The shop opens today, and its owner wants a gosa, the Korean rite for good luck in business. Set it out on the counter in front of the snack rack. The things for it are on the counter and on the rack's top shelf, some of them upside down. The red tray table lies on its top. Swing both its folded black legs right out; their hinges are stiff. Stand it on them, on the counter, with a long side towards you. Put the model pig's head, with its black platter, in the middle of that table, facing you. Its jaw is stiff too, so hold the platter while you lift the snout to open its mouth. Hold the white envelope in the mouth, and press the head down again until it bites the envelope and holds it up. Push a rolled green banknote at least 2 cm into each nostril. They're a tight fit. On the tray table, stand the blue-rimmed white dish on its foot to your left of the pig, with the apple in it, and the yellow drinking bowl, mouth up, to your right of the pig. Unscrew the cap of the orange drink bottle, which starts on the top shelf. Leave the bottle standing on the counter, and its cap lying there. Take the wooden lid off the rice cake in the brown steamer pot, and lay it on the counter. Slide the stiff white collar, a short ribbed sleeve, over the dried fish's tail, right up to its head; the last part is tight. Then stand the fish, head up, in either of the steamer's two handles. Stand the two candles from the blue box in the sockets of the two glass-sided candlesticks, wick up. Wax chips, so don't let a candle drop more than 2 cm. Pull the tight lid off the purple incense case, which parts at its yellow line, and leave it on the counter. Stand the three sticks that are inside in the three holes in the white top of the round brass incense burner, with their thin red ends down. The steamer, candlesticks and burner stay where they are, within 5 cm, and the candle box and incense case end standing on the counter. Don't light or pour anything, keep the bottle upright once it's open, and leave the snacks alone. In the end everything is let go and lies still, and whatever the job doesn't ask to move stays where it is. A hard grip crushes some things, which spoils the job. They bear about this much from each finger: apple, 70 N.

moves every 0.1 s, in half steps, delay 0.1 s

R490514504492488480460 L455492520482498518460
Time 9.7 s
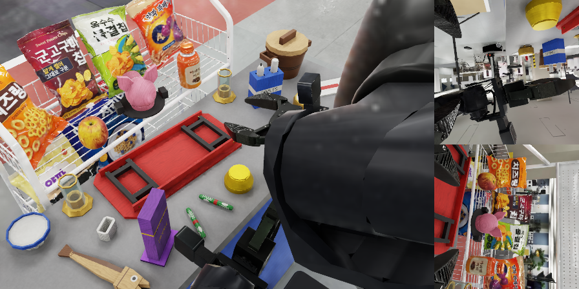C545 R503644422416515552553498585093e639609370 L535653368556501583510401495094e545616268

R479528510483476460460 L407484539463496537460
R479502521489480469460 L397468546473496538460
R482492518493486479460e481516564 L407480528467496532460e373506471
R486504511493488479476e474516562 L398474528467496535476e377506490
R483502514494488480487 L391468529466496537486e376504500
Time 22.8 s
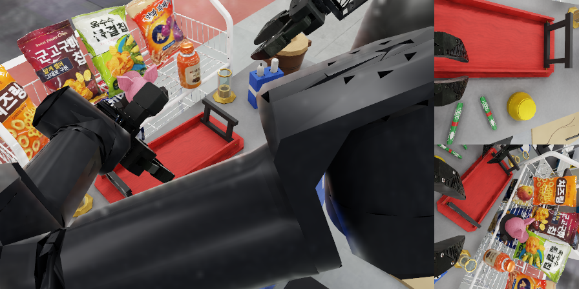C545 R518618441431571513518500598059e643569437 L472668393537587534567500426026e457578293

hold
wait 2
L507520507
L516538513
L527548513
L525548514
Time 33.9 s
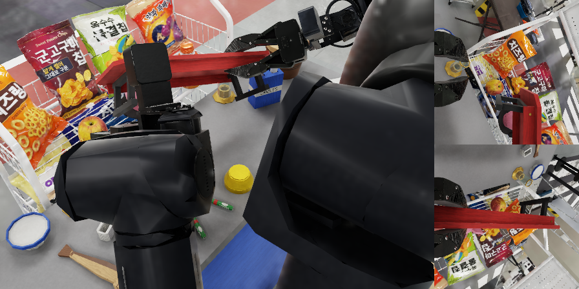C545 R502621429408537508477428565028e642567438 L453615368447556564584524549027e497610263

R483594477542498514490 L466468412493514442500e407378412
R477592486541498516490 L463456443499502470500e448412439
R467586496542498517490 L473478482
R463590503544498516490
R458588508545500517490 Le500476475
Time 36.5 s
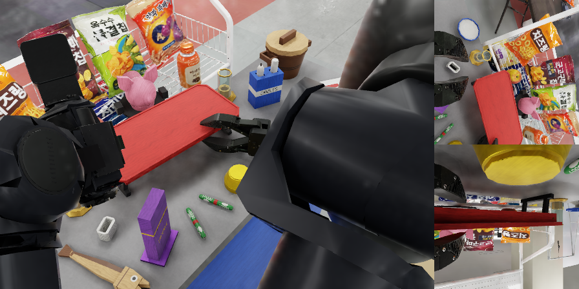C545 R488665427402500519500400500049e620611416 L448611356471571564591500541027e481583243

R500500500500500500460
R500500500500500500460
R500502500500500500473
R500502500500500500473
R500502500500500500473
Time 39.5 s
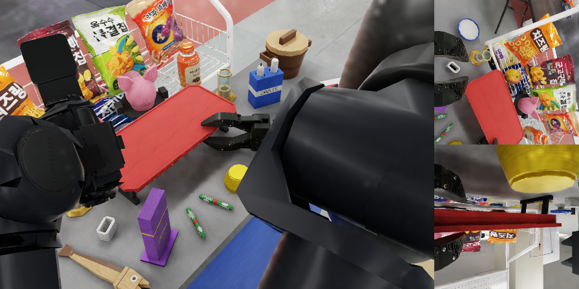C545 R488666427400500503500400500049e618607422 L448611356471571564591500541027e481583243

R499496501
hold
hold
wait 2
R535500499 L534530520500504500540
R571500497 L565562540497510500540
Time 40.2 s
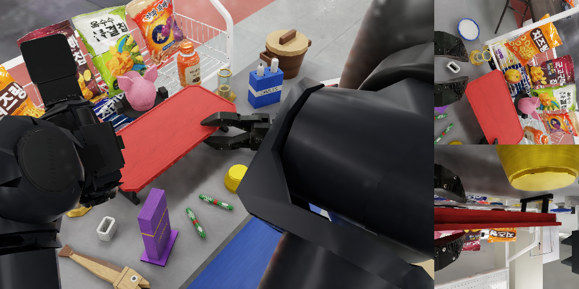C545 R489665427400499503501400500049e619606422 L449612357470571564591501541032e482584243

R591506497 L590580548496514496540
R589502496496500499500 L586574550497514497539
R578478507477510494500 L589572550497514497528e510540530
R566458516460520489500 L589570550497514497518e513544535
R540436514453522490500 L589570550497516497507
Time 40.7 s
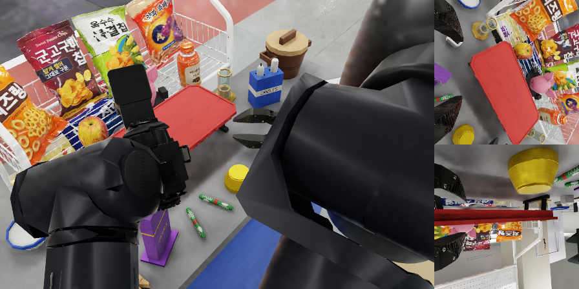C545 R509662429400503509498401511049e633596425 L468631368478573565595501532089e485594250

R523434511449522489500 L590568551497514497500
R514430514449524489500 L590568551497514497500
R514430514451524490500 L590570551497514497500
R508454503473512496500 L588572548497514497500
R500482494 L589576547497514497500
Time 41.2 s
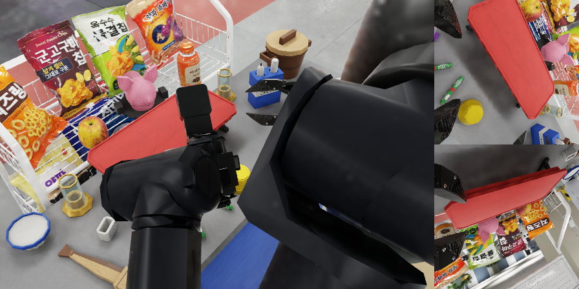C545 R515647434405521525495415552049e643579432 L489648381485574565598501520094e491607261

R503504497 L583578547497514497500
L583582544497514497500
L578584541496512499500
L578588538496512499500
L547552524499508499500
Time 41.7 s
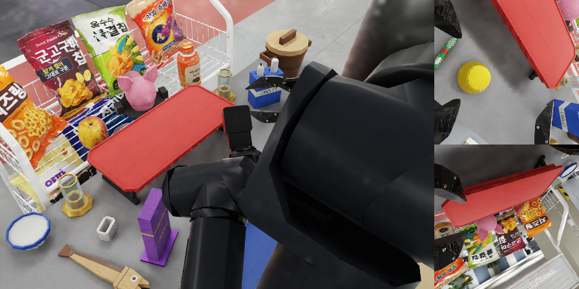C545 R515646433405521525495415553049e644578432 L508669392493576565600500510094e497614271

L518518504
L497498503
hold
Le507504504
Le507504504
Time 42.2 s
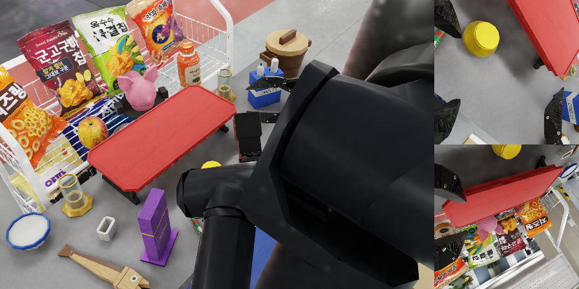C545 R515646433406521525495416553049e644578432 L512673394495576565600500507094e498615273

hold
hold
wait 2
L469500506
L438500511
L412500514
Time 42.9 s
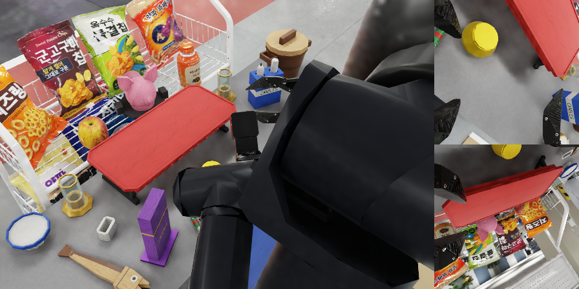C545 R515646433406521525495416553049e644578432 L510673395497576565600499507094e497615274

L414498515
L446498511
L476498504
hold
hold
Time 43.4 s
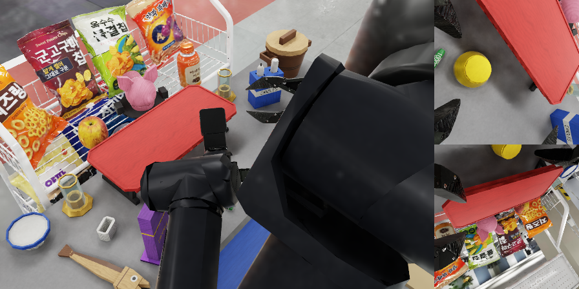C545 R515646433406521525495416553049e644578432 L497673397495576564600500507094e491612276

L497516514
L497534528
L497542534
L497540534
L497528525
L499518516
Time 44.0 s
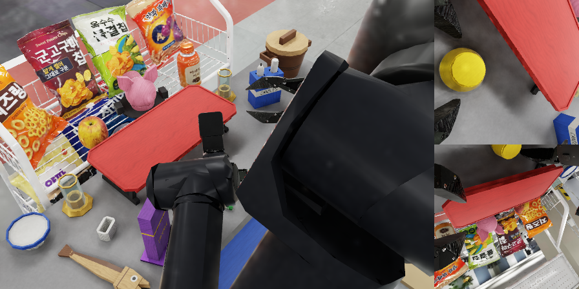C545 R515646434406521525495416553049e644578432 L496681404495576565600500508094e492614281

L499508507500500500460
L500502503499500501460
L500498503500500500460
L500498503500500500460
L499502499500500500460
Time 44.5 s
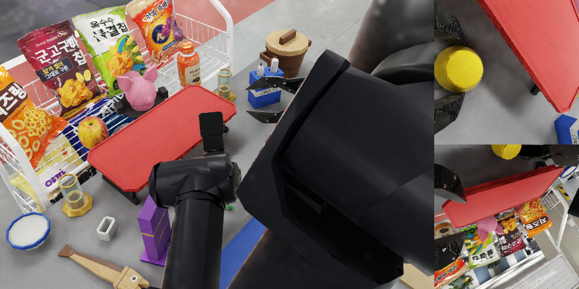C545 R515646434406521525495416553049e644578432 L496683405495576564600500507070e492614283

L499502499500500500460
L499502499500500500460
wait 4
L501468499500500494490
L506434497499502490490
L513404501506508472490
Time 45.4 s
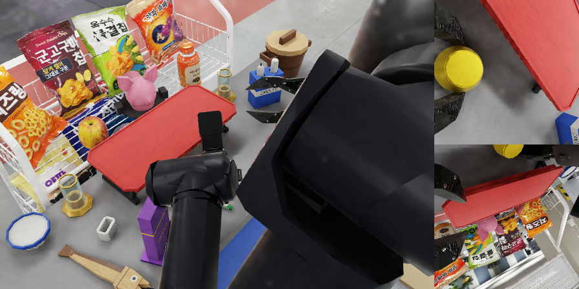C545 R515646434406521525495416553049e644578432 L497680404498578563600497507070e491614283

L521394501510512453490
R502474462494490520540 L510400493507512451490
R504448425490482538540 L514400497507514448490
R499452419489478542535 L504404504509512446490e467480518
R486450426489476545518 L494404511507512445490e465478530
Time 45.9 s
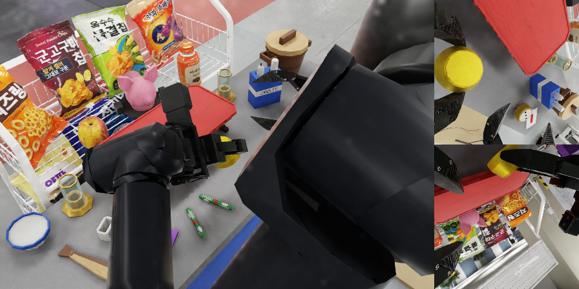C545 R515638424401504516506418557081e643581431 L505656401540566564588453493070e483608283

R462446450490478547507 L484404524507514445490
R445446467489478545500 L477402534509514446490
R425442487491478545500 L467404541506514446490
R414444498491480545500 L463406548506516446490
R445468504496490527500 L455406554507514448490
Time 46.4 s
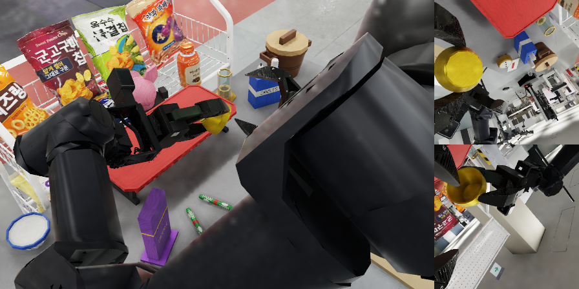C545 R502623412407462497525432569094e632599424 L501632407575530558550416480070e473600296

R482494504500496506500 L457406554506514446490
L474446534503508472490
L493484516
L500494503
L501496501
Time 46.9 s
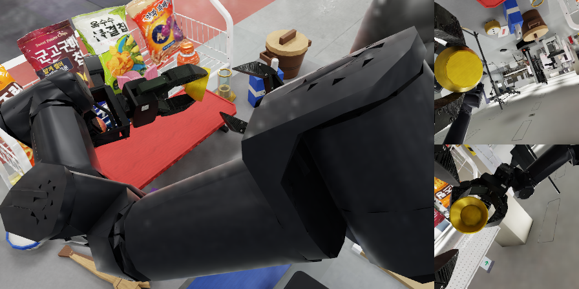C545 R498620413410456494528435570094e623604423 L495619415585506553523406474070e468590314

L503494503
L503494503
L503494503
L501496501
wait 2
R482494499500502500500
R462486498
R452476494500502500500
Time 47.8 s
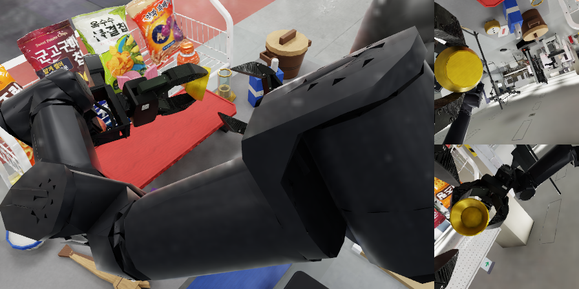C545 R495620413410457494527434570094e623605423 L495619415585506553523406474070e468590314

R453476496499504499500
R467480496
R479482499
R489490503501500501460
R496494501500500503460
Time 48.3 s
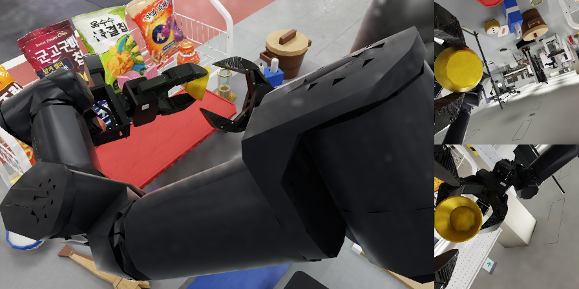C545 R487616412410458496528434570092e619607422 L495618415585506553523406474070e468590314

R499498501500500503460
R499498499500500500460
R499498499500500500460
R499498499500500500460
R499500499500500500460
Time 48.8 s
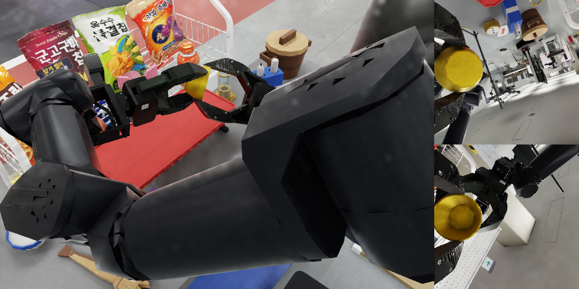C545 R487616412410457496528435570070e619607422 L495618415585506553523406474070e468590314

hold
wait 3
L501500499499502499522
L501500499499502499522
L501500501500500500520
L497504500499498501510
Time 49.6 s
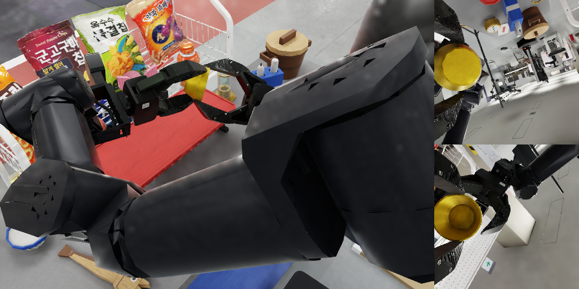C545 R487616412410457496528434570070e618607422 L495618415585505552522406474085e468590315

L497504497
L497502497
hold
hold
L479500487
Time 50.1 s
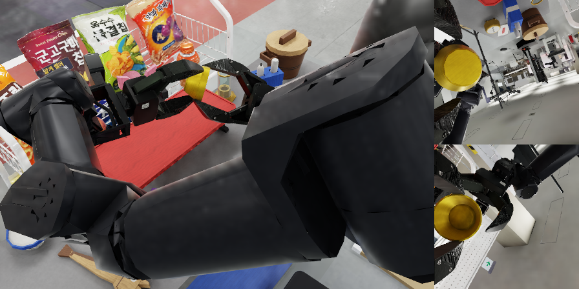C545 R487616412410457496528435570070e619606423 L495618415585506553522406474092e467589314

L458498474
R501516518497500475490 L444500469
R503534537493500450490 L445498470
R508530540492500446490 L468500484
R506528534492498446490 L489500497
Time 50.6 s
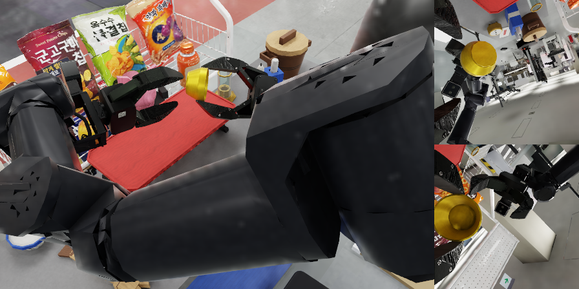C545 R487622418402480498512432573070e626599427 L485618408585505553522406474092e464586312

R504526533493498445490
R504524535493500445490
R501522535493498448490
R500520540493498448490
R498520544494500446490
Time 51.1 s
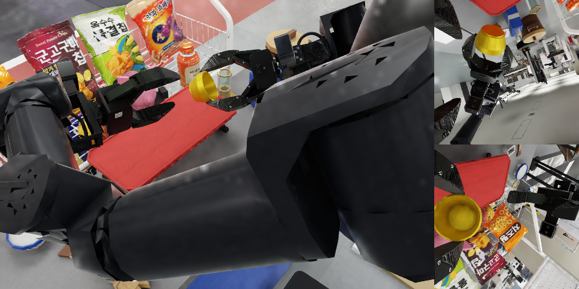C545 R489634427406534496476443579070e631584438 L484618408585506553522406475092e464586312

R497516545496500448490
R494516545494500449490
R494518545493500448490
R494524548494500446490 Le494490500
R494524551494500446490 Le494490500
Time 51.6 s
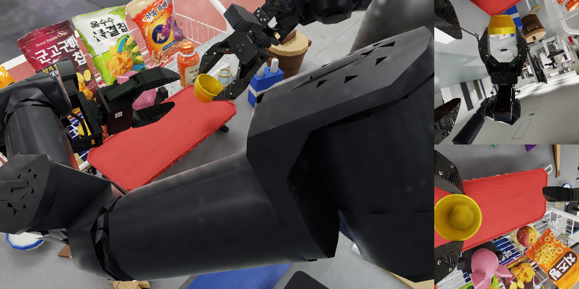C545 R491643437437577491451469582070e614582445 L484617408585505553522406474092e464585312

R497530551493502445490 L497504497
R497534554494502443490
R496544544497502460490
R496552535501502476490
R504544516500502486490
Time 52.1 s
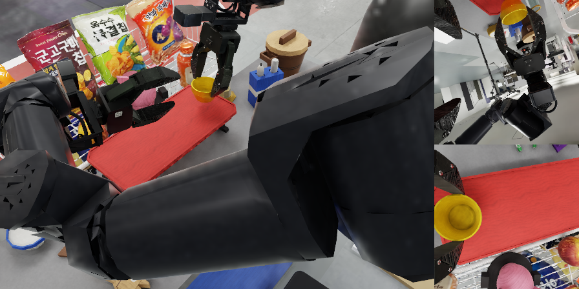C545 R491653447475596486444498583070e586577449 L484617408585506553522406474092e463584312

R500524506
R499512504
R500514500
R500510500500500500524
R500506500500500500524
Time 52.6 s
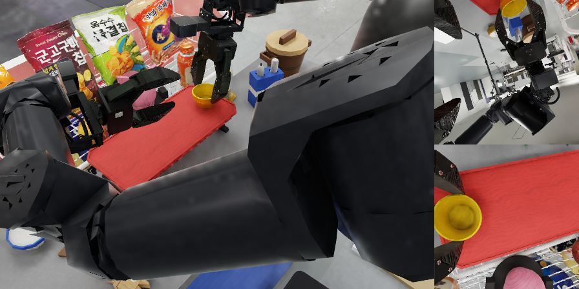C545 R491658449478597486444500583071e582578448 L484617408585506553522406474092e463584311

R501504501500500500522
R500502500500500500512
hold
hold
hold
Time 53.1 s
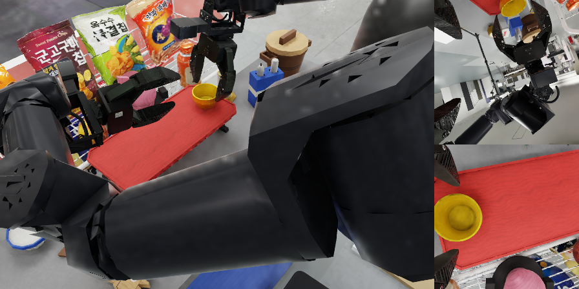C545 R491659449479597486444500583094e582577448 L484617408585506553522406474092e463584310

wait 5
R504474504 L459528476499492518500
R510450507 L418554452494482537500
R511436511 L397566436491476542500
R511438509 L405562439494478542500
R506462506 L408562439493480541500
R500486503 L407564438493480541500
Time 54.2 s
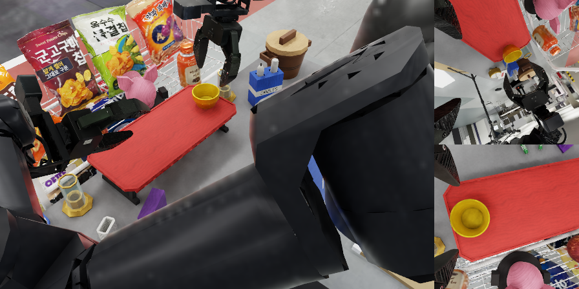C545 R493648450479597486444500583094e585573451 L463631396568536564556419485092e460584292

L404564438493478541500
L407566435493478541500
L408566436491480542500e523512432
L410566435491480542500e526516438
L410564440496478541500
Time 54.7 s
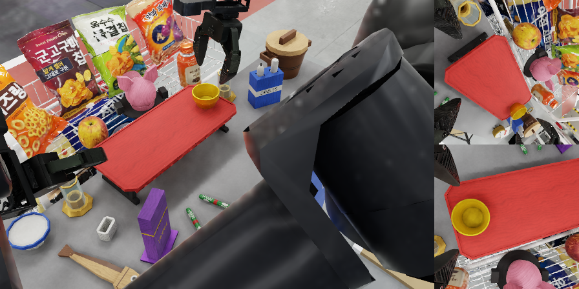C545 R493647451478597486444500583094e585572451 L437648381534561571585448504092e463584274

L408568433493478541500
L412570432491480540500
L411568433491480540500
L412572432491478540500
L412572432491478540500
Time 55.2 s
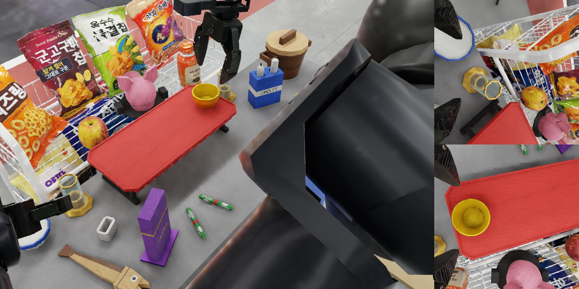C545 R494647451478597486444500583094e585572451 L411663366492570571596487524092e469586262

L455548455493488521500
L496520484e510514499
Le507510501
hold
L503504497
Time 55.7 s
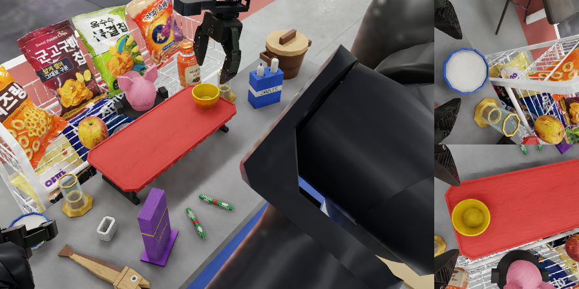C545 R494647450478597486444500583094e585572451 L402670359477570567595501531092e472589260

L503504497
L503504497
L501502499
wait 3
L496516516
L491530528
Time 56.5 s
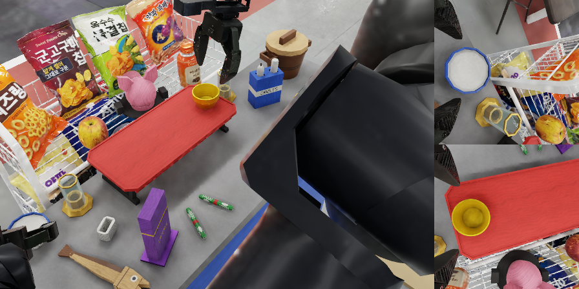C545 R494647450478597486444500583094e585572451 L402671359477571567595501531092e472589260

L493536538
L489534537
L491524528
L493512518
L493502507500500500460
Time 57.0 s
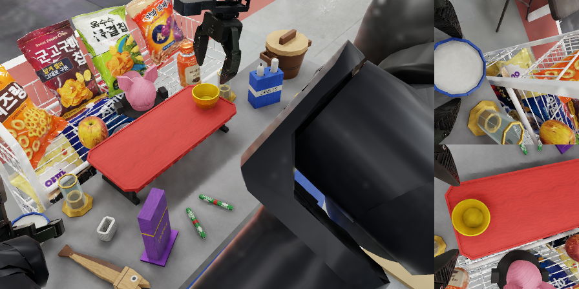C545 R494647450478597486444500583094e585572451 L401679367478571567595500531092e472595270

L497498503500500500460
L497498500501500501460
L497500500501500501460
L499500499500500500460
L500500500500500500460
